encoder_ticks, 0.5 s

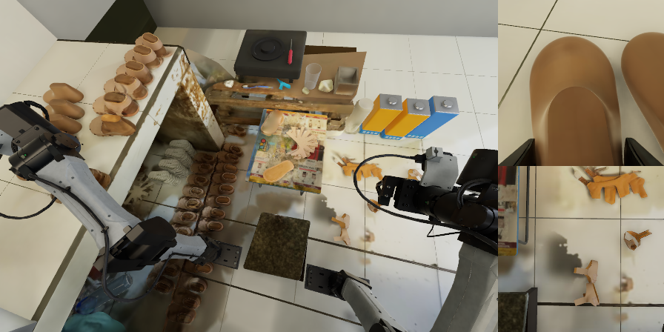R joints -13 77 98 -84 -6 -11, 275 -272 555, 46 0 -89, 0 -100 0, 98. L joints 57 97 117 -58 -37 -26, 143 644 643, -18 85 -49, 98 21 0, 47. Camera 92 21 1036, 34 18 -92, 22 -97 -11
1905,2927,3160,1095,1979,1921,98,2701,3153,3380,1386,1622,1755,47

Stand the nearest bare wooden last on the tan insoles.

1905,2927,3160,1095,1979,1921,98,2690,3173,3498,1348,1599,1795,3
